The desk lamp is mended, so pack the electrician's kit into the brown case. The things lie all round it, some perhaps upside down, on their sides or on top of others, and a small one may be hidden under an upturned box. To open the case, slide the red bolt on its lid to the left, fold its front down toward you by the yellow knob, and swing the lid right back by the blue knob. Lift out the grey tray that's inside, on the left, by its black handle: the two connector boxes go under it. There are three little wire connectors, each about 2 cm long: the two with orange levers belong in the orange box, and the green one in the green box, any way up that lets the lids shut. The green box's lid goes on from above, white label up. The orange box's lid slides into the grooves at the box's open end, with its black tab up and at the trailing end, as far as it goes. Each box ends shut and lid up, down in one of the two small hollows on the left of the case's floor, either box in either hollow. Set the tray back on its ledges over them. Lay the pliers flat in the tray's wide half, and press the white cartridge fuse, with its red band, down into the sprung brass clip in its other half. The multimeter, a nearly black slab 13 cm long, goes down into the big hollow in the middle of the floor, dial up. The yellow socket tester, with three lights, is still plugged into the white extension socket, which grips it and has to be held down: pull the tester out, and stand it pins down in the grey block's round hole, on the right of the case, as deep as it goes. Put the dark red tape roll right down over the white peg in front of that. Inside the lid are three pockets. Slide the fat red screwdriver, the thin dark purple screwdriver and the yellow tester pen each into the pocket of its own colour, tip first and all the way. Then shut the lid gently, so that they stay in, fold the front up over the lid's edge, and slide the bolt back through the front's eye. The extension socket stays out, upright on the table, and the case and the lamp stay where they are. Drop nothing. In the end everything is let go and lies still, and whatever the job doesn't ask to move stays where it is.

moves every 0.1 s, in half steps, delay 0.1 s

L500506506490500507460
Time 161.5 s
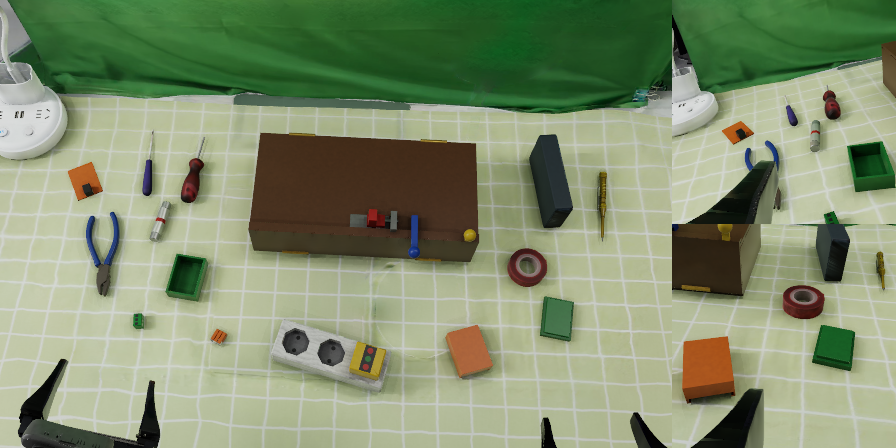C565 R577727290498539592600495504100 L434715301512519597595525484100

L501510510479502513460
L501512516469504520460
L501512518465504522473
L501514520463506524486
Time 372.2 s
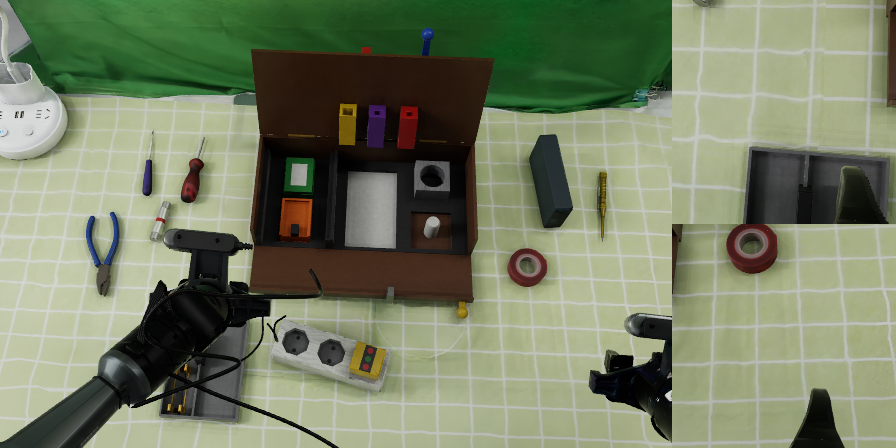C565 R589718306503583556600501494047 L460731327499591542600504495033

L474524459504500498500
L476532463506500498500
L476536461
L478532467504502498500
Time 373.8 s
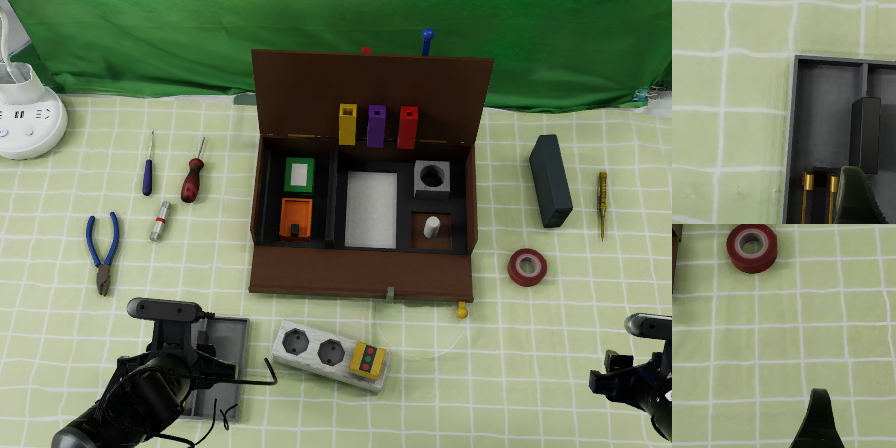C565 R589718306503583556600501494047 L452741314502589545600500496033

L498508498
L498508498
L498506500
L498504500
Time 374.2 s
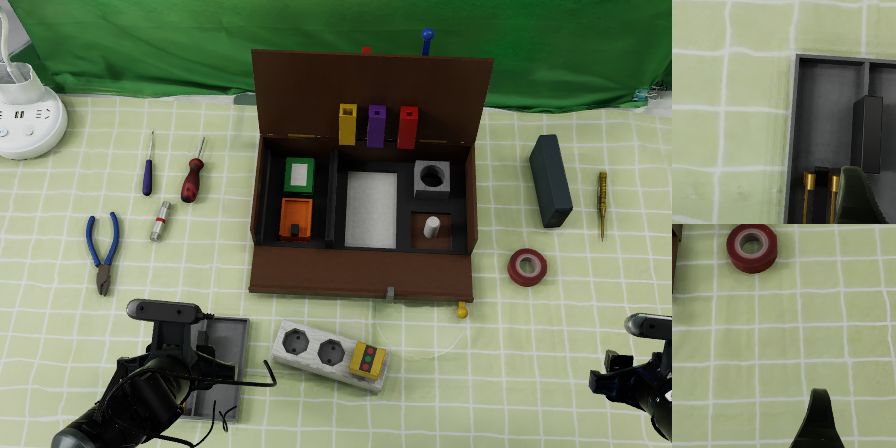C565 R589718306503583556600501494047 L452741314502589545600500495033

hold
hold
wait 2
L500518506
L499536512
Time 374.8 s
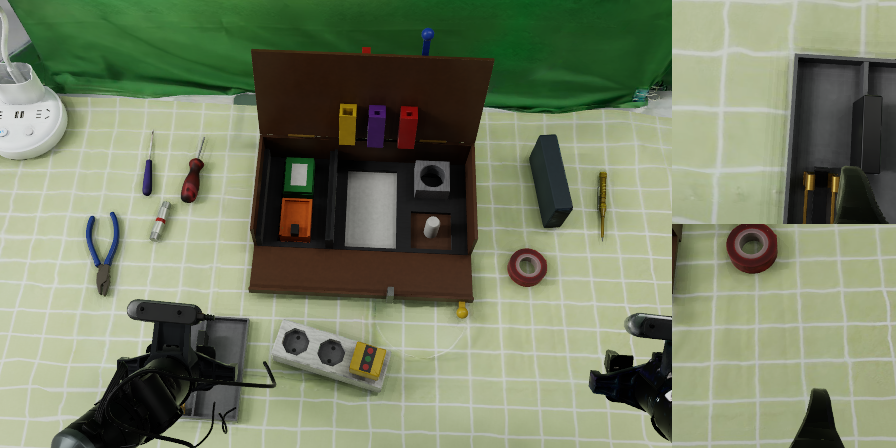C565 R589718306503583556600501494047 L452742314502589545600500495033

L499548516
L499550518
L501544518
L501540516
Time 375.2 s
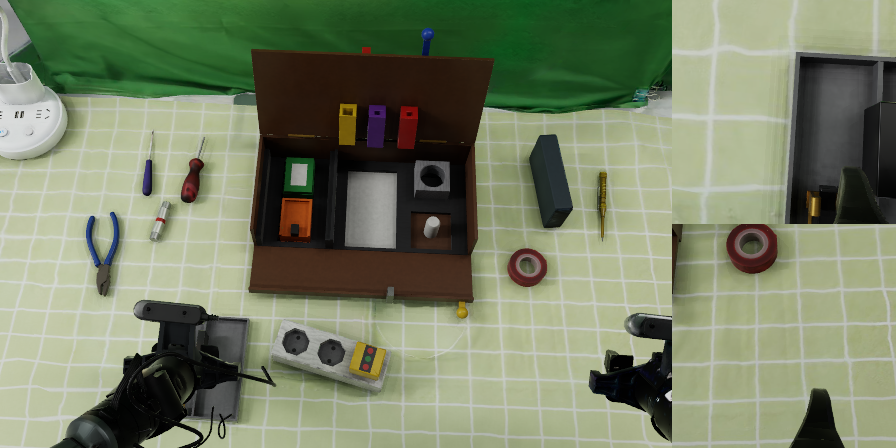C565 R589718306503583556600501494047 L452750317502589545600501495033

L499536514
L499536512
L498524508
L498512504
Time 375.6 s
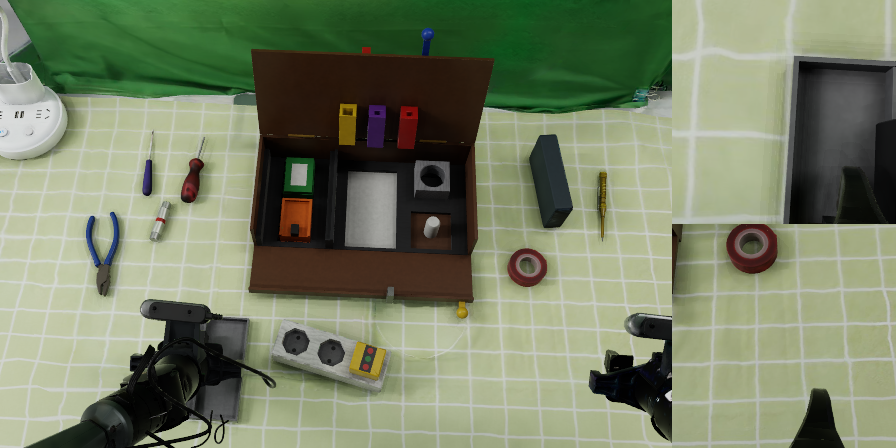C565 R589718306503583556600501494047 L453755319502589546600500494033

L496504502
L496502500
L496502500500498502467
L496502500500498502467
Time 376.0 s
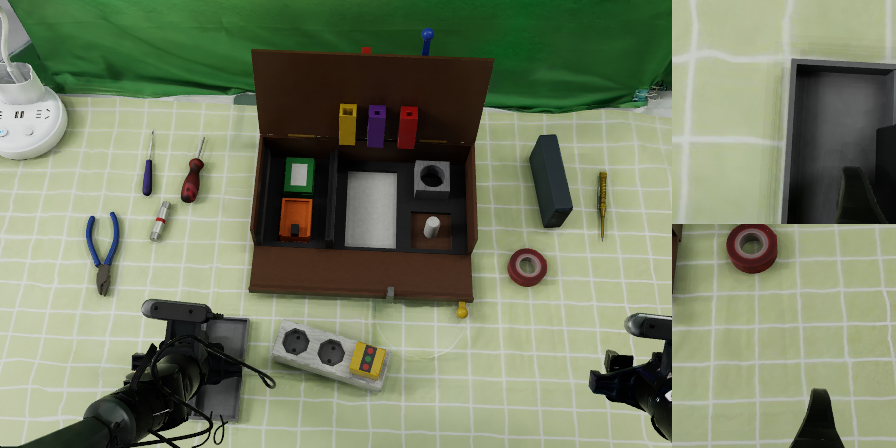C565 R589718306503583556600501494047 L453756319503589546600500494018

L496502500500498500483
L496502498500498500491
L498502498500500500491
L498502498500500500491
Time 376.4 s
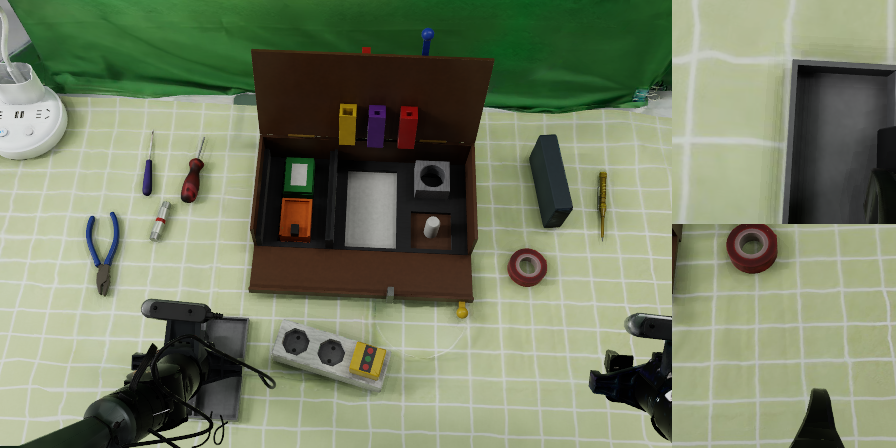C565 R589718306503583556600501494047 L453756319502589546600500495011

hold
hold
L500478498
L500454498
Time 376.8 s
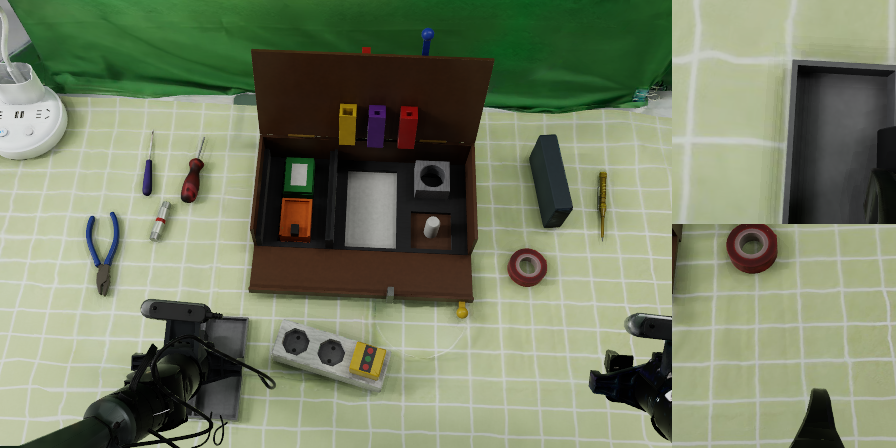C565 R589718306503583556600501494047 L452755319502589546600500495011

L507422510
L513398525
L529388552
L538390570
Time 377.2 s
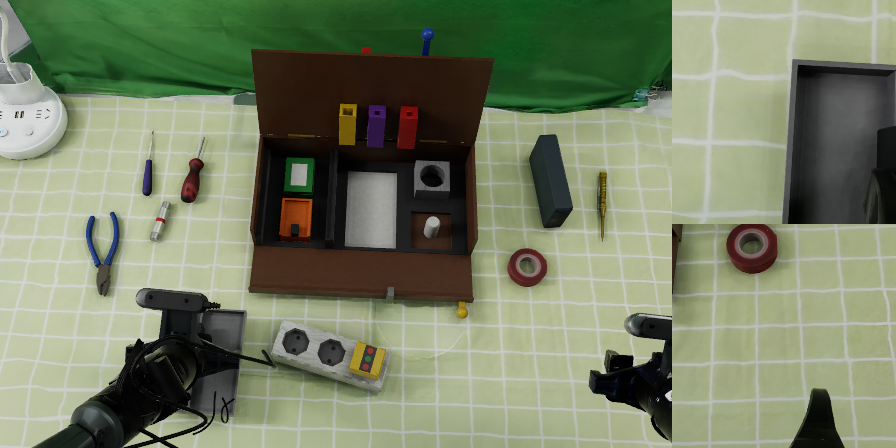C565 R589718306503583556600501494047 L453744321501589545600502495011

L544416580
L547446582
L544466580
L531476554
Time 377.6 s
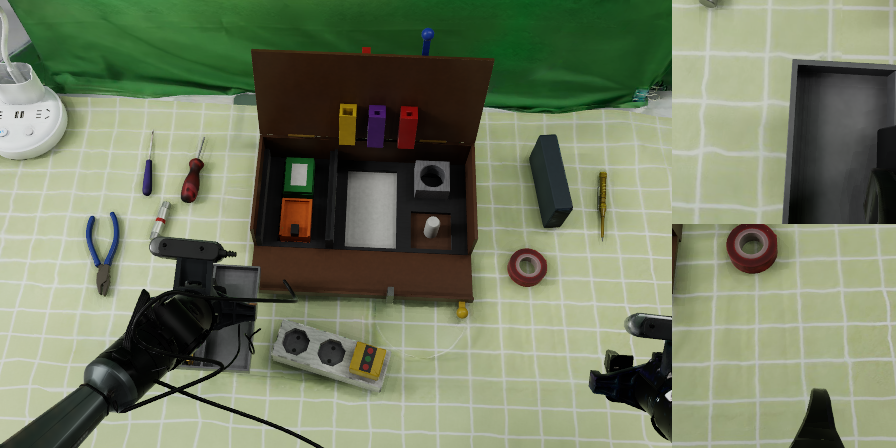C565 R589718306503583556600501494047 L460735334501589545600502495011

L533478556504498496491
L538480566
L545478582
L535478560
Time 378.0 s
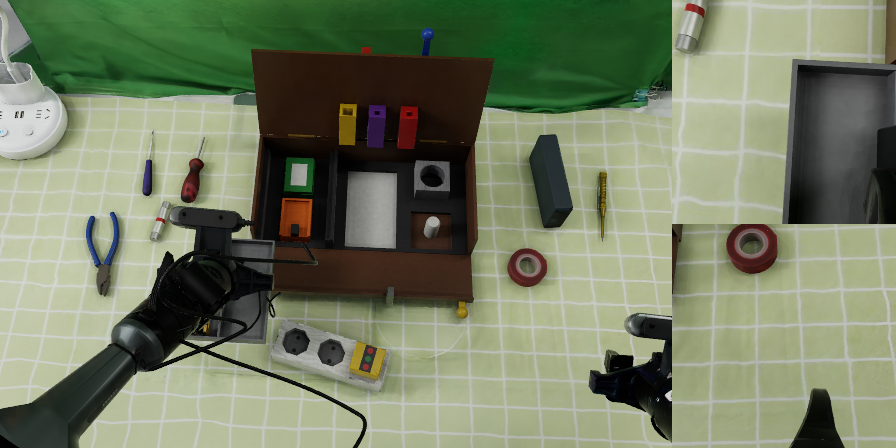C565 R589718306503583556600501494047 L464735344500589545600502496011

L535478558
L538478566
L544476580
L533476556
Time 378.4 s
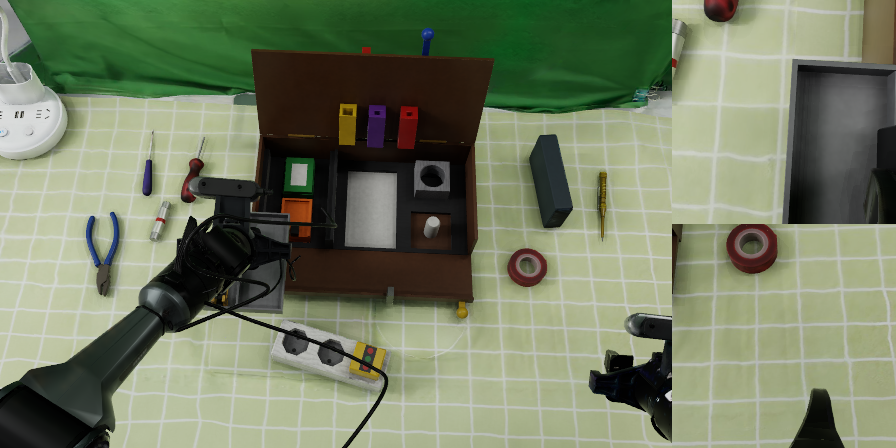C565 R589718306503583556600501494047 L470735355500589545600502496011

L535476556
L540476566
L544476578504500496491
L533476556504500496491
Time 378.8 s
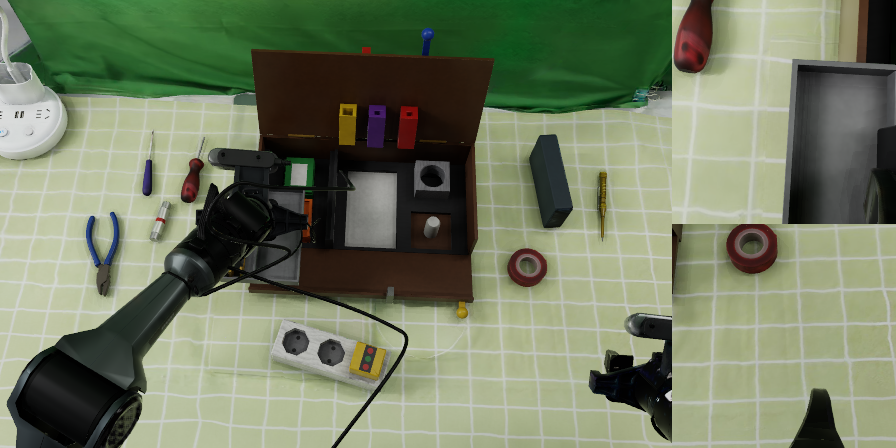C565 R589718306503583556600501494047 L475735365500590545600502497011

L531476548504500496491
L531476548504502496491
L531476550504502496491
L528476542504502496491
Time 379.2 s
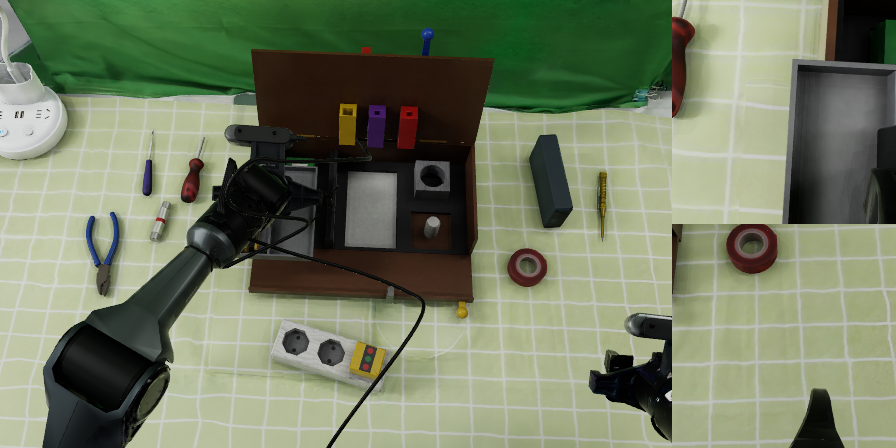C565 R589718306503583556600501494047 L478736372500590544600502497011

L522476531504502496491
L520476527504502496491
L519476523506502494491
L517474523506500494491
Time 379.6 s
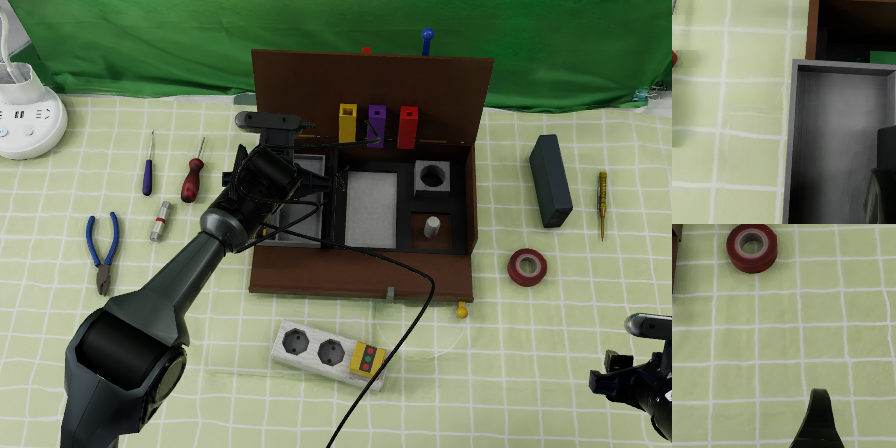C565 R589718306503583556600501494047 L480737377499590544600502497011

L517474521506500494491
L517474521504502496491
L517476519
L517476515504502496491
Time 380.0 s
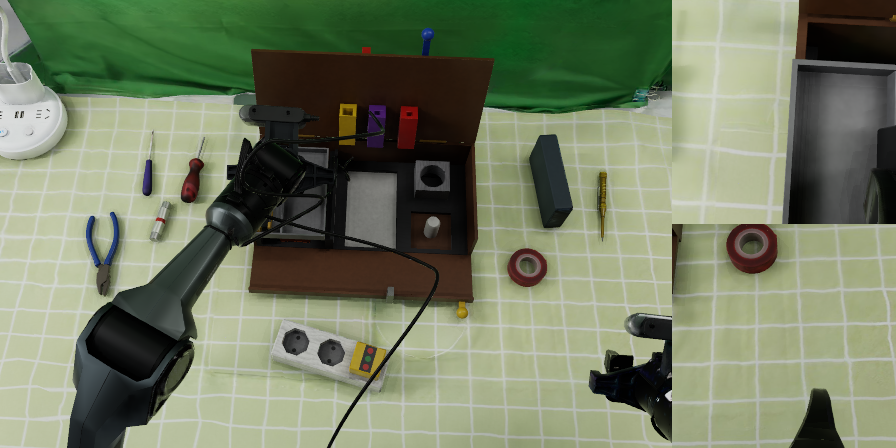C565 R589718306503583556600501494047 L482737380499589545600502497011

L513476511504502496491
L512476507504502494491
L510476503504502494491
L510476503504502496491
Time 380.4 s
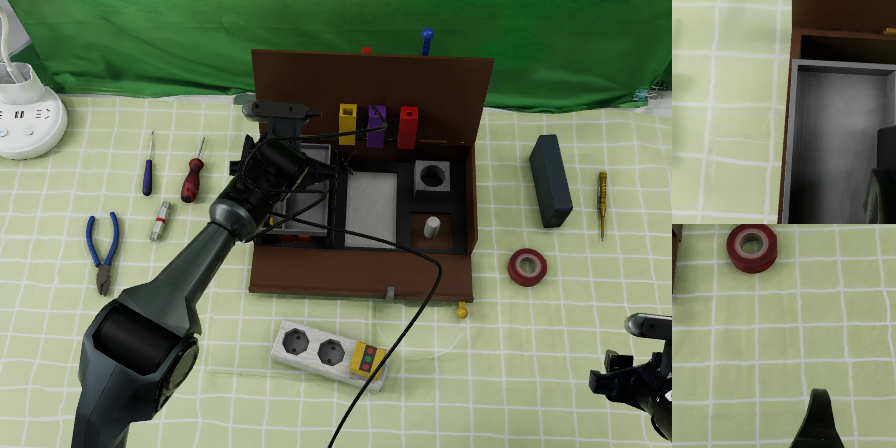C565 R589718306503583556600501494047 L482737381499589545600502497011

L510476503504500496491
L510476503504500494491
L510478503
L508482502
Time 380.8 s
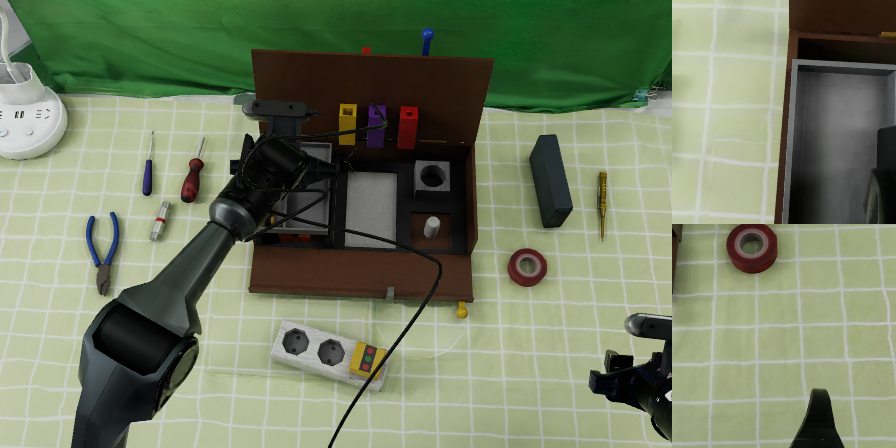C565 R589718306503583556600501494047 L483736381501589545600501497011

L504486502
L500490500
L500490500
L500492500
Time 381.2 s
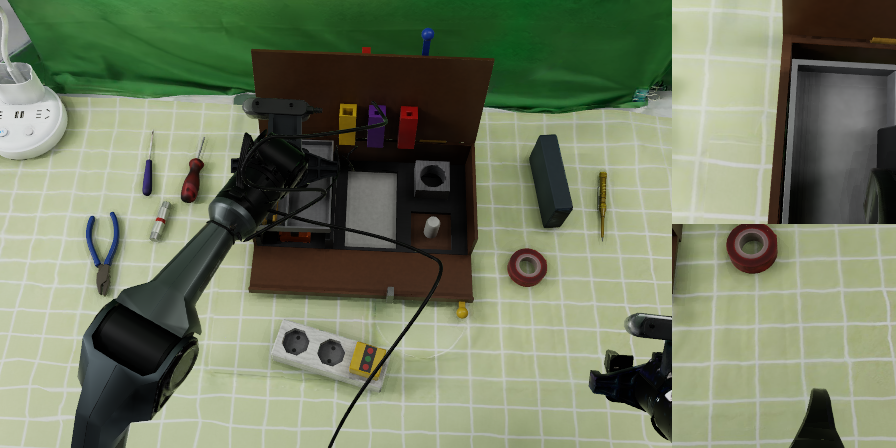C565 R589718306503583556600501494047 L483735381501589546600500497011

hold
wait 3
L500514506
L503530510500502502491
L499538514
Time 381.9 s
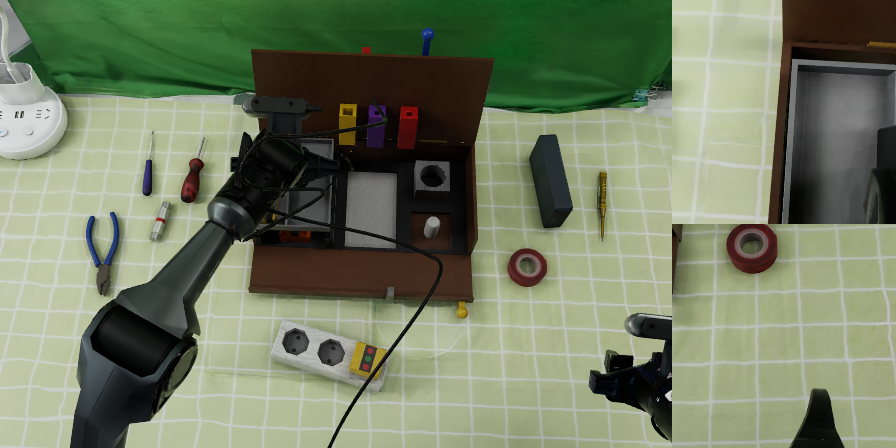C565 R589718306503583556600501494047 L484735381502589546600500497011

L497542516
L495536512
L494534508
L496536504
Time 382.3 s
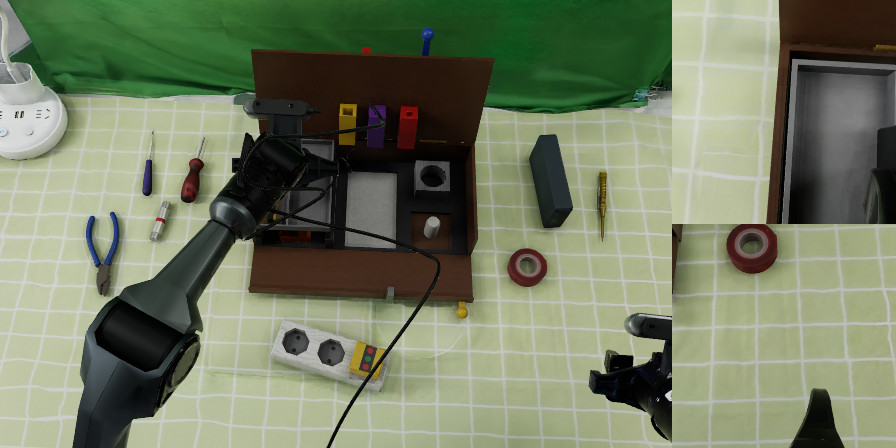C565 R589718306503583556600501494047 L483738383502589546600499497011

L498536502
L496538502
L496538502
L496536504
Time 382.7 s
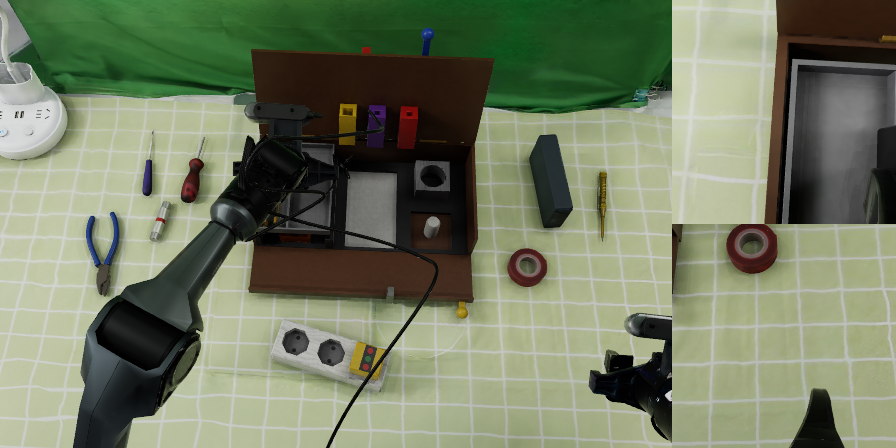C565 R589718306503583556600501494047 L484741383503589546600499496011

L496532504
L494526504
L494522502
L494518502
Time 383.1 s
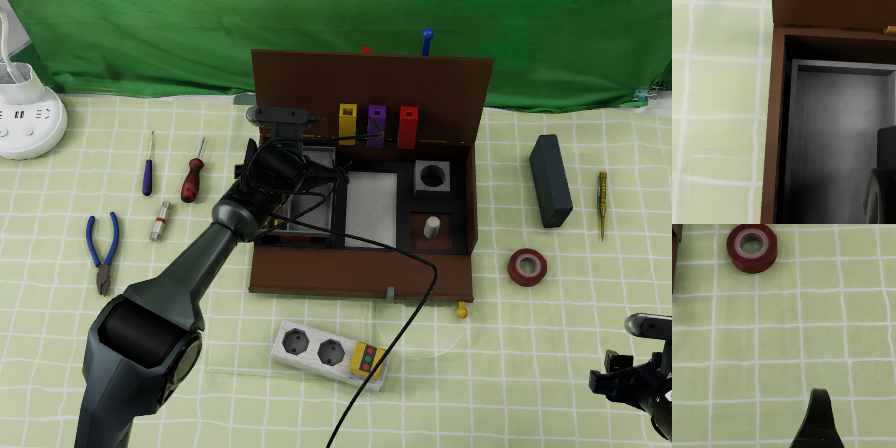C565 R589718306503583556600501494047 L484743383503589546600499495011

L494518502
L494518502
L494516502
L496510502
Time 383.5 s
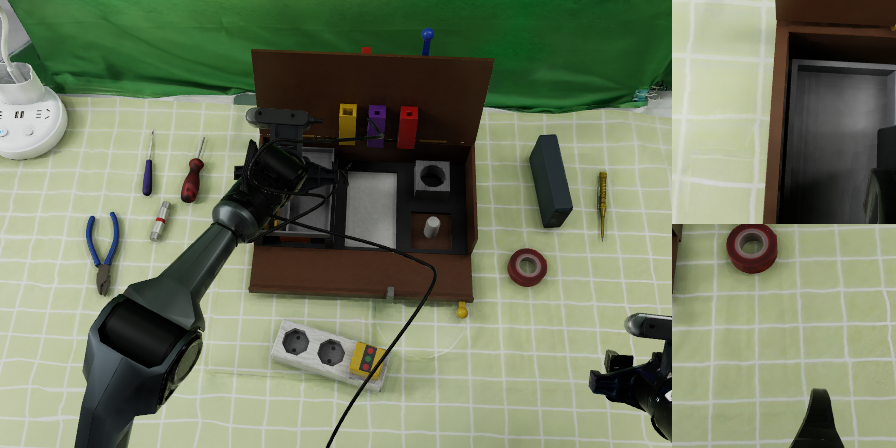C565 R589718306503583556600501494047 L483744383502589546600500496011

L498504500
hold
hold
L500500500500500500516
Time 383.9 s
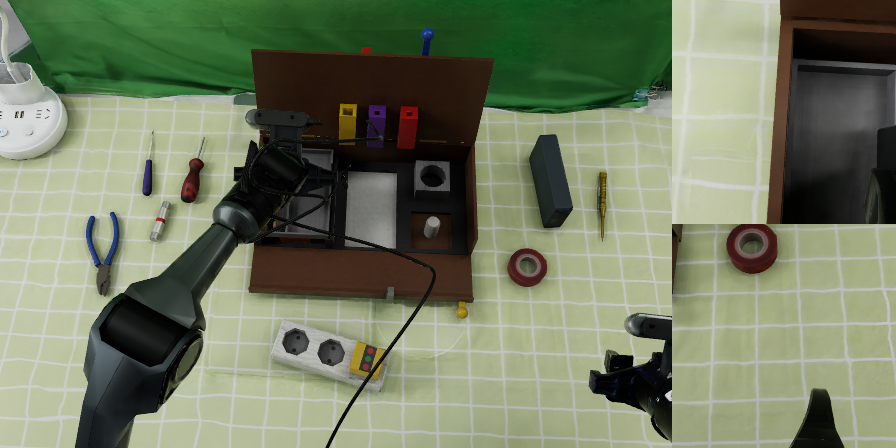C565 R589718306503583556600501494047 L483745383502589546600500496011

L500500500500500500516
L500500500500500500511
hold
hold
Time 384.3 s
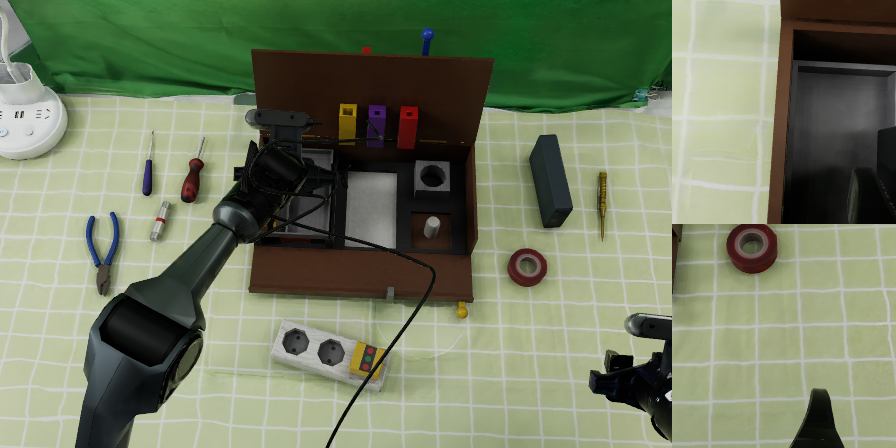C565 R589718306503583556600501494047 L483745384502589546600500496024

hold
L502488494
L501476490
L501454482
L499440474
L498440470
L502442470
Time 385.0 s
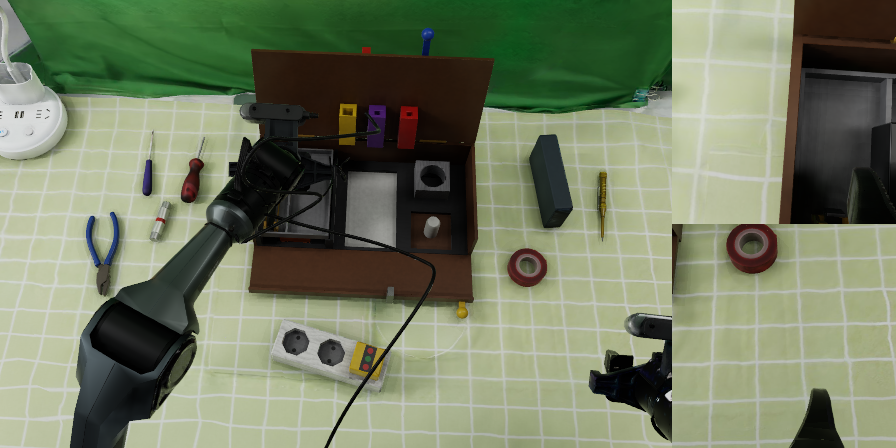C565 R589718306503583556600501494047 L481737382501588548600500497024

L509464475
L511482483
L511492489
L512494491
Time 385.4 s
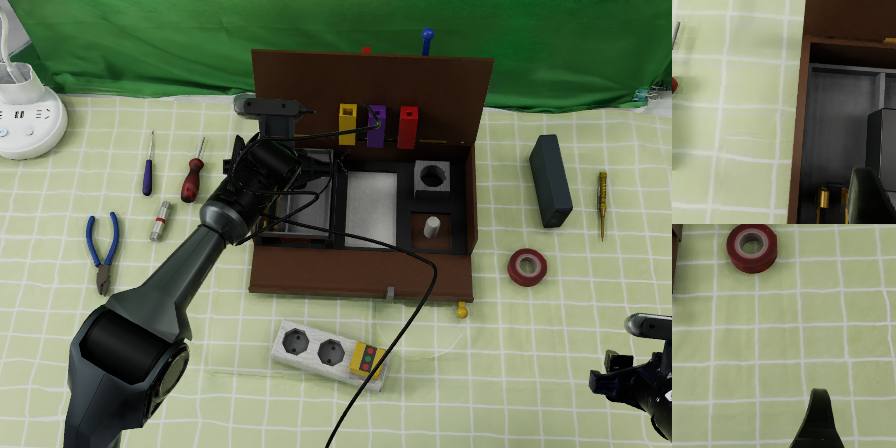C565 R589718306503583556600501494047 L481733380501588547600500498024

L512494491
L512494493
L510492493
L508494496
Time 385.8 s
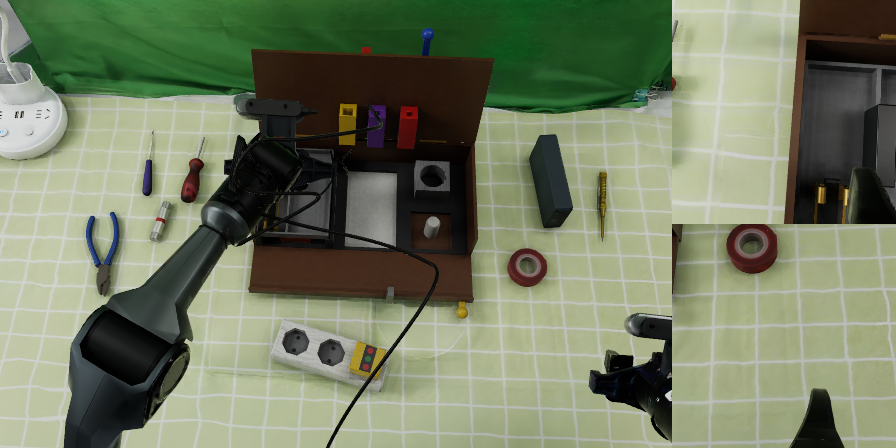C565 R589718306503583556600501494047 L482732379501588547600501497024

L504498498
hold
hold
hold
L477506489500502498517
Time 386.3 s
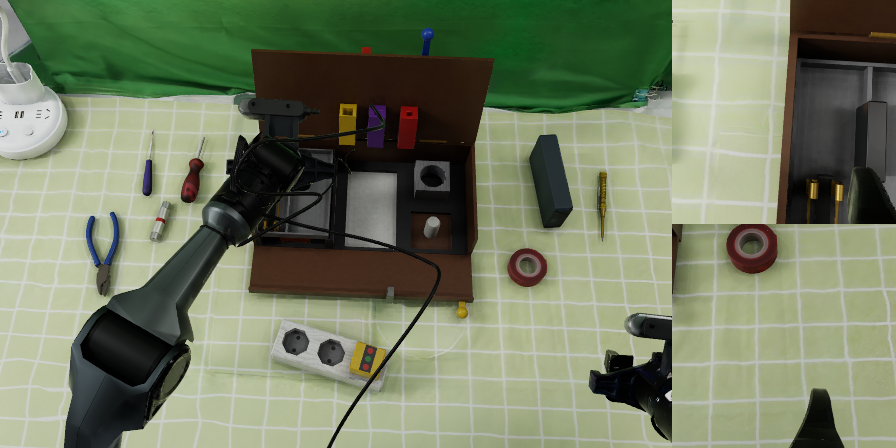C565 R589718306503583556600501494047 L483732379501589546600500496024

L453510479500502498517
L434516470500504498508
L420520470502504496500
L418522468502504496500
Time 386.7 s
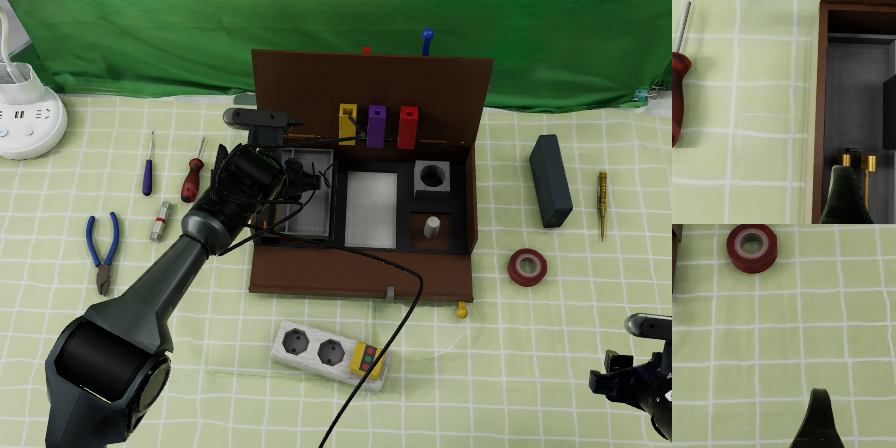C565 R589718306503583556600501494047 L476733374503589546600499494040

L445516481
L445514479504502496500
L436516473506500496500
L426518466508500496500
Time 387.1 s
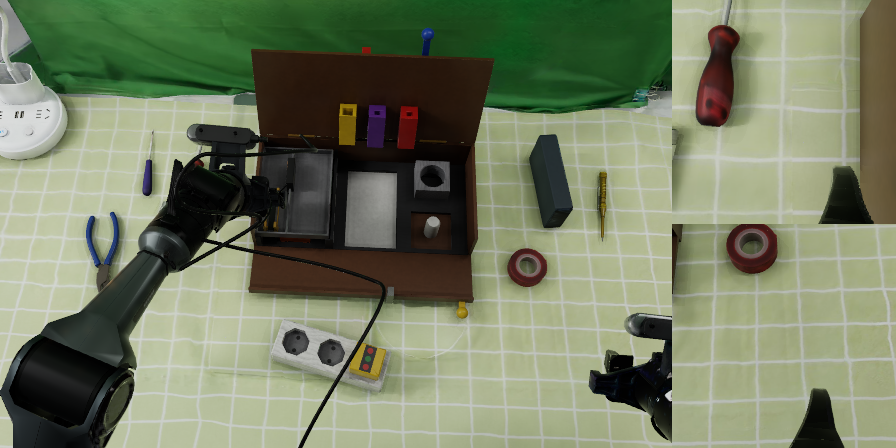C565 R589718306503583556600501494047 L466734369506589546600497492040

L443514479506498496500
L443514479508498498500
L434516474510496497500
L424518464510494497500
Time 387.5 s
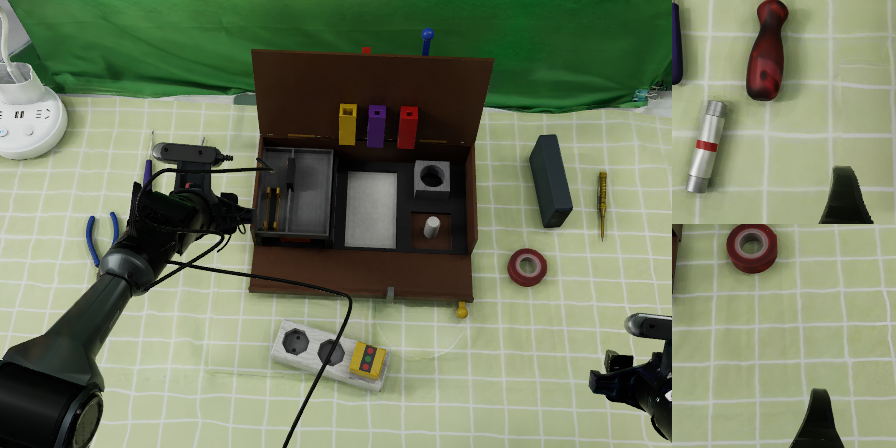C565 R589718306503583556600501494047 L455736364507587550600496492040

L441514475508494498500
L441514475510494497500
L434516472514492499500
L422518466516490501500
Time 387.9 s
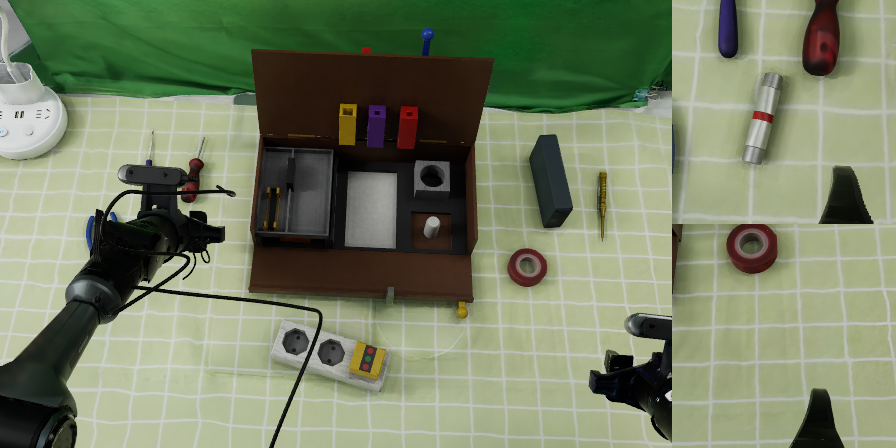C565 R589718306503583556600501494047 L444738358507584554600495495040

L441514475512490499500
L439512475510490501500
L432514472512488503500
L420518464512486503500
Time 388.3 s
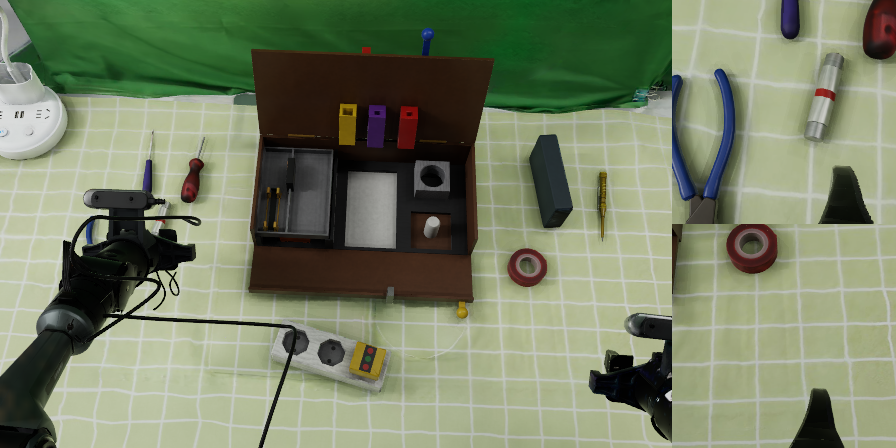C565 R589718306503583556600501494047 L434739353503580560600495501040

L440516473510488501500
L445516475510490503500
L447516475510488503500
L447516475508488504500
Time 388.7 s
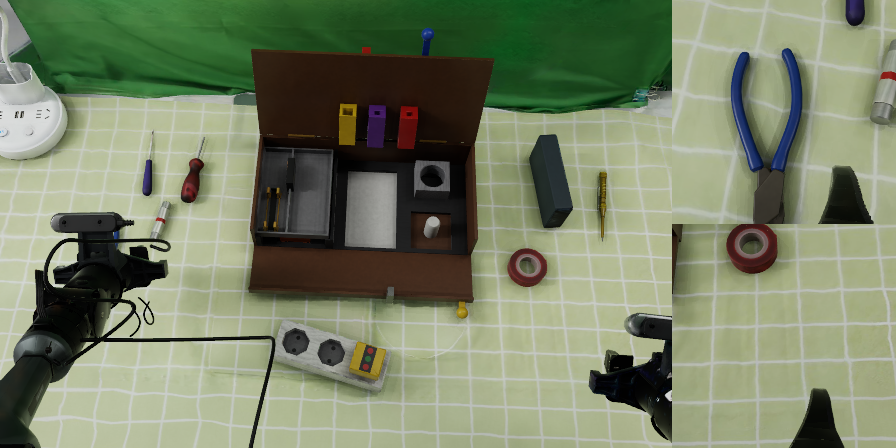C565 R589718306503583556600501494047 L424741349498577564600496507040

L455516478508490504500
L465512484506494504500
L471512486504496506500
L475512487504496504500
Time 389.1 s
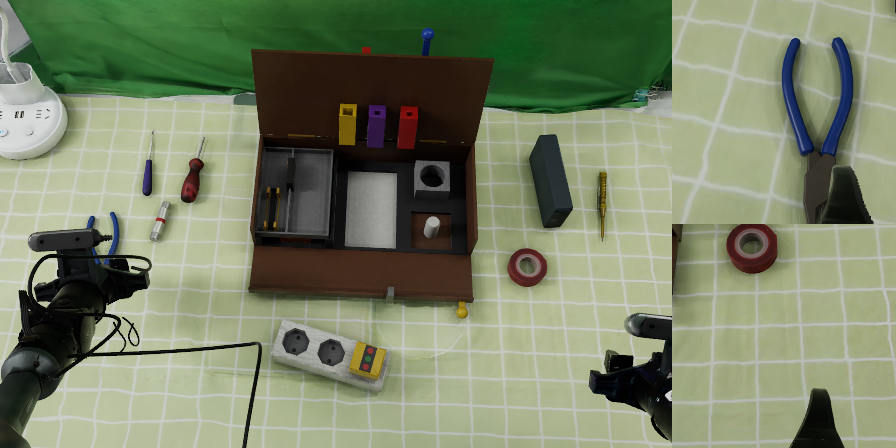C565 R589718306503583556600501494047 L419742346494575566599497512040

L477512487504496504500
L479512487504496502500
L479512487504496502500
L479512487502496502500
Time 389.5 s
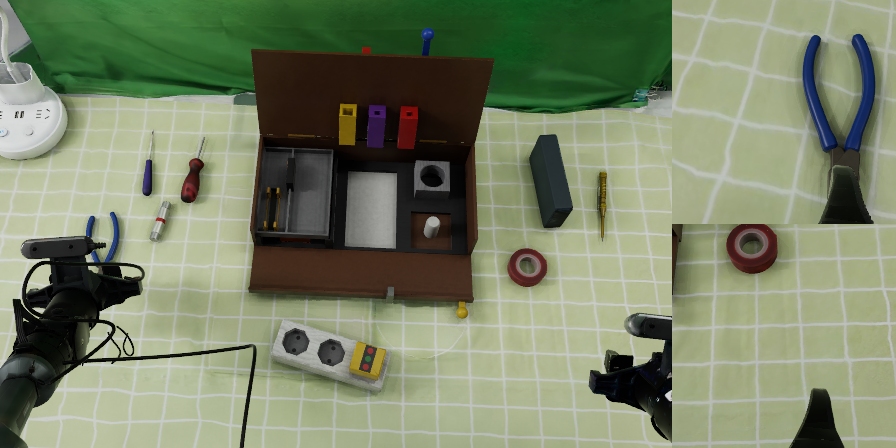C565 R589718306503583556600501494047 L416743345492573567599499513040

L481512489502496502500
L487510491
L492508492
L494508494
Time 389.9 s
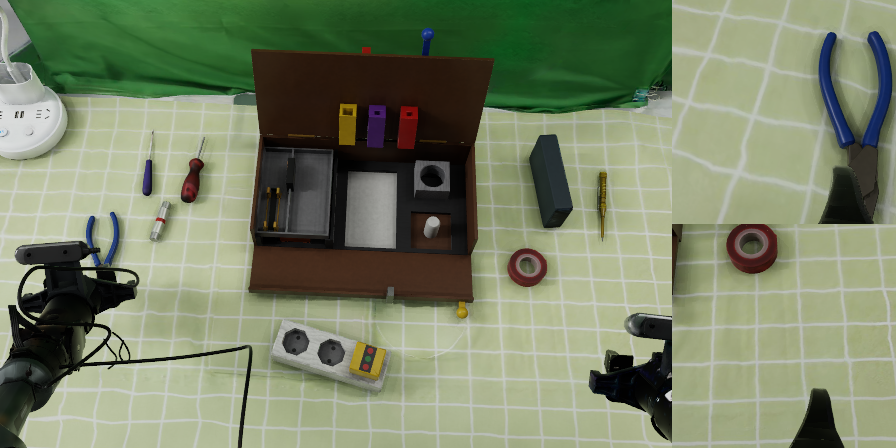C565 R589718306503583556600501494047 L414744344491573568599500514040

L494508494
L494508494
L494508494
L496506496
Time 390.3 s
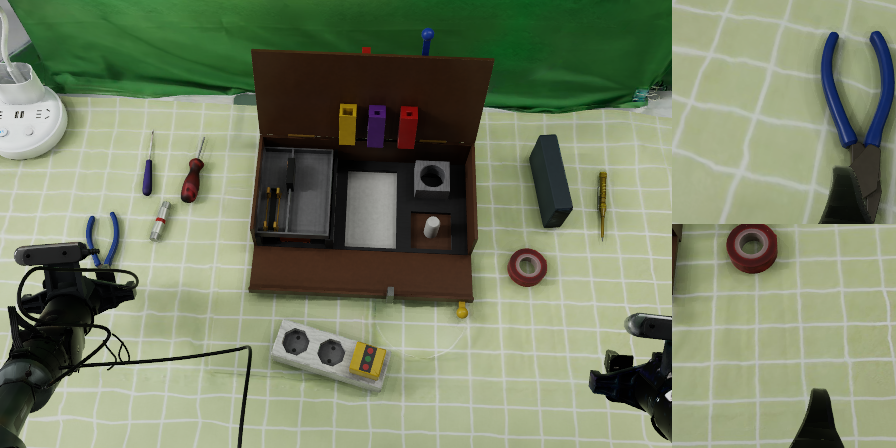C565 R589718306503583556600501494047 L414744344490573568599500514040

L498504498
L500504498
L500504498
hold
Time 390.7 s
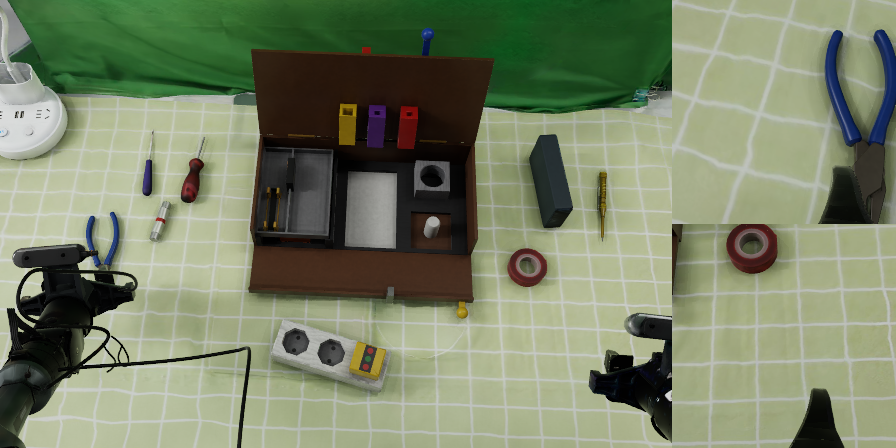C565 R589718306503583556600501494047 L413744343490572568599500515040

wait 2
L500518508
L501532516500498500500
L501542524
L500542528
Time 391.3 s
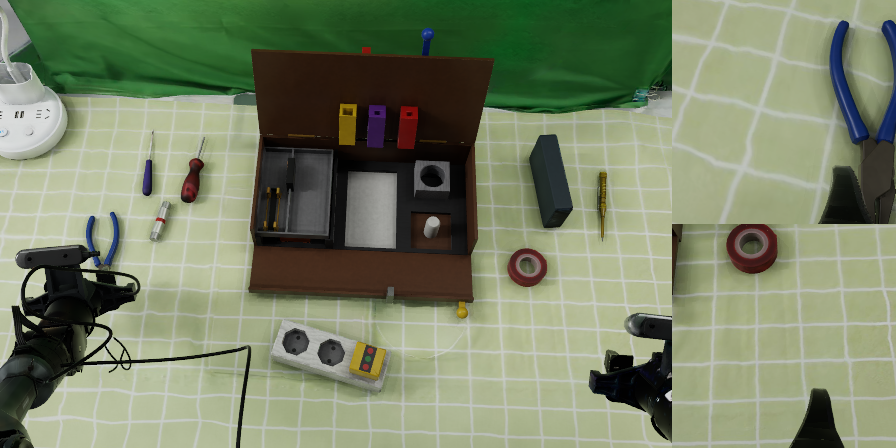C565 R589718306503583556600501494047 L413748344489573567599500516040

L502536528
L504526528
L504520530
L504518532
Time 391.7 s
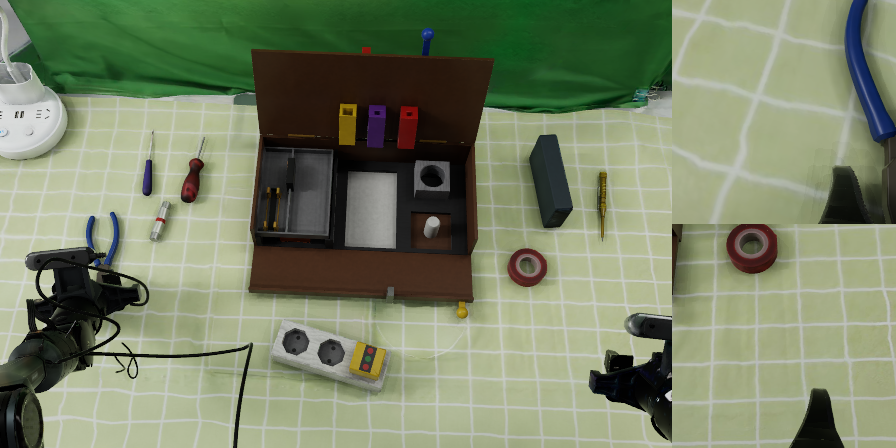C565 R589718306503583556600501494047 L412756347489574566599500517040

L503508526
L505498520
L507498512
L507498510
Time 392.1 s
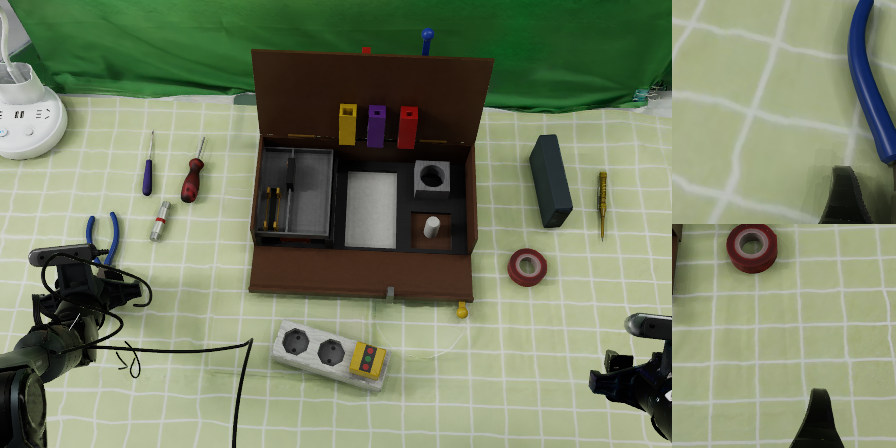C565 R589718306503583556600501494047 L412758349489573568599500517041

L506498508502500500468
L506498508500500500468
L504498506500500500482
L498498504500500500491
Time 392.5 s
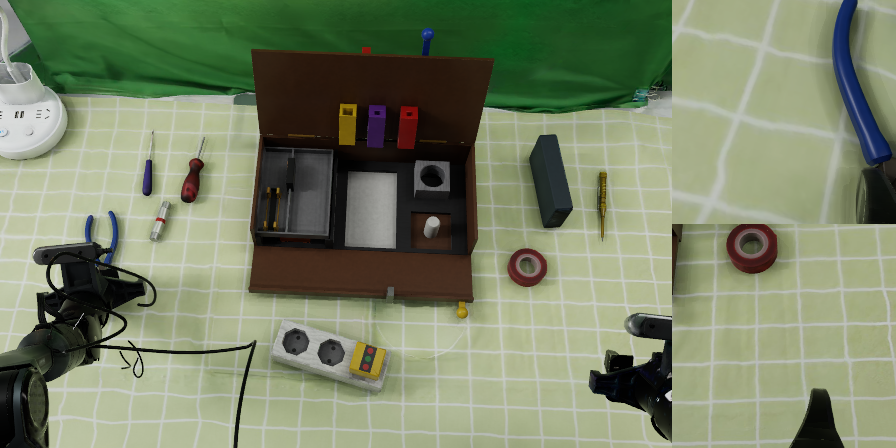C565 R589718306503583556600501494047 L413758350489572568599500516018

L498498502500500500491
L498498502500500500491
hold
hold
L500474500502498498490
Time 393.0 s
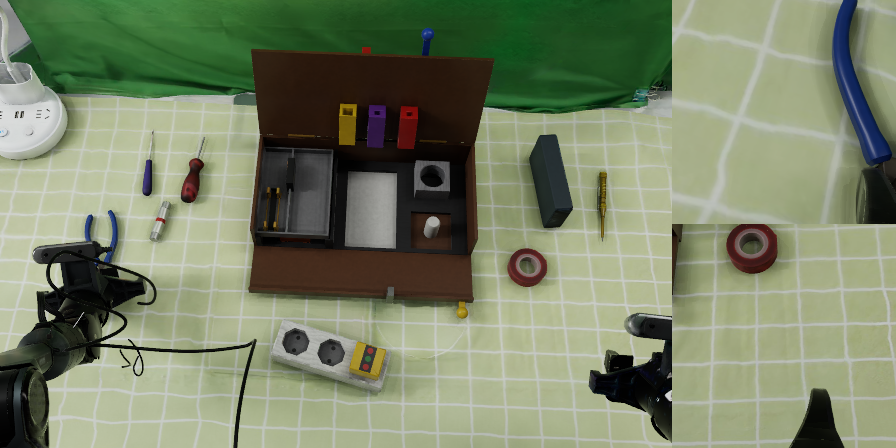C565 R589718306503583556600501494047 L413758350489573568599500516018

L498450500504496496490
L520426505506500492490
L539408514507504490490
L567402520505512490490
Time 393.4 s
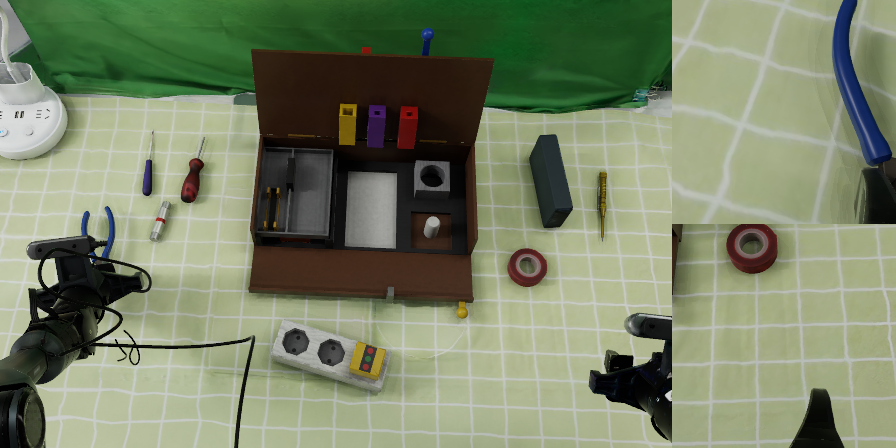C565 R589718306503583556600501494047 L415750350491573568598496518018

L591402523502518492490
L593418521498520492490
L587432517496516494490
L581442516496514494490
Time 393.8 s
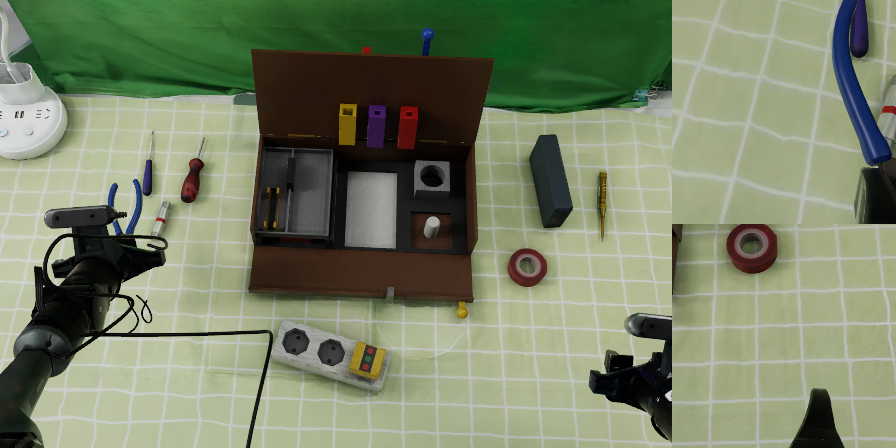C565 R589718306503583556600501494047 L427738354500574567599492509018

L553458509498510496490
L555466511496510500490
L567470514492512500490
L583470519490512499490
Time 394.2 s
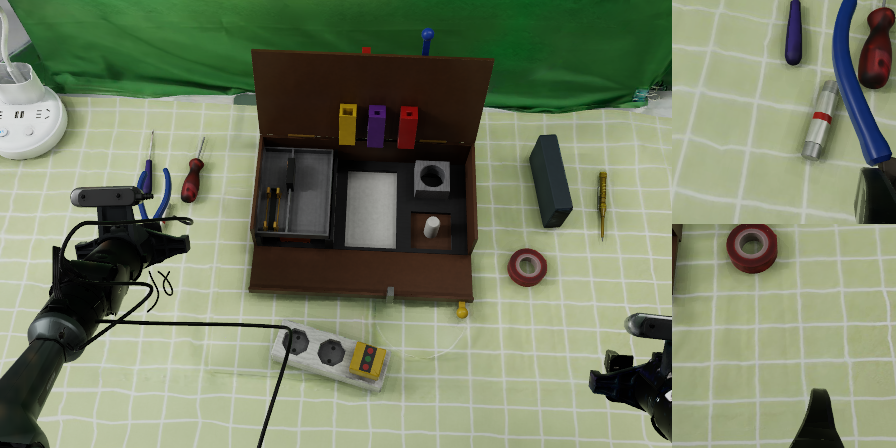C565 R589718306503583556600501494047 L437733357506577564600490503018

L559480513492508500490
L559488513494506500490
L567492514492508502490
L581492520492510502490
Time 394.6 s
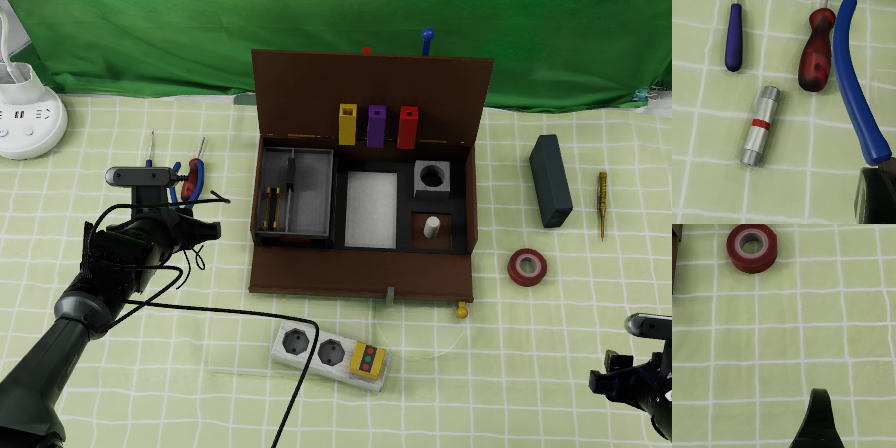C565 R589718306503583556600501494047 L448731359509581559600491498018

L559492513496508502490
L559494513498504502490
L567494516498504502490
L581492520498504504490
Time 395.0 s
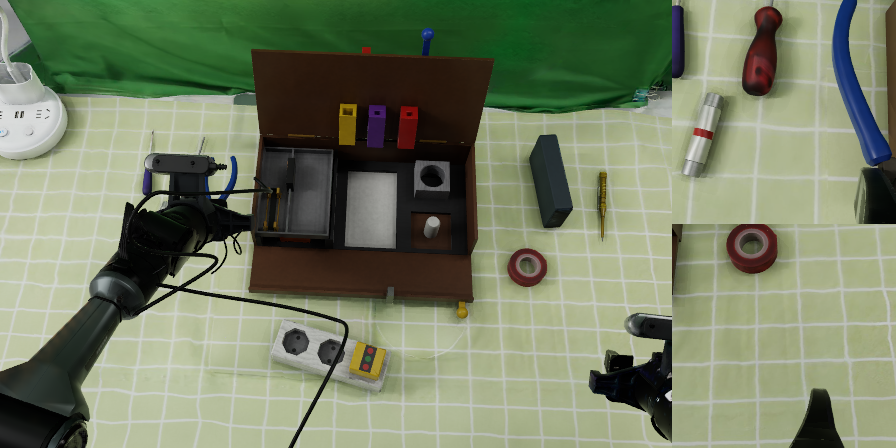C565 R589718306503583556600501494047 L459731362510583555600492495018

L559492513
L559494513
L565496516504498504490
L577496520506498504490
